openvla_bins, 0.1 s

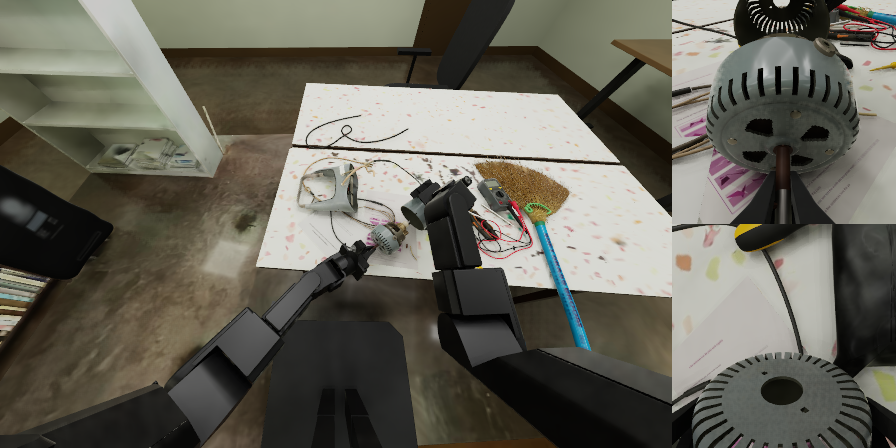R 285 -52 635, 3 7 100, 62 78 -7, 90. L 111 81 622, 79 -36 49, 58 71 -41, 8. Base. Camera 620, 1 -51 -86

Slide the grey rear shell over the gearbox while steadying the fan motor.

128 128 128 128 128 128 201 128 128 128 128 128 128 0 128 128 128
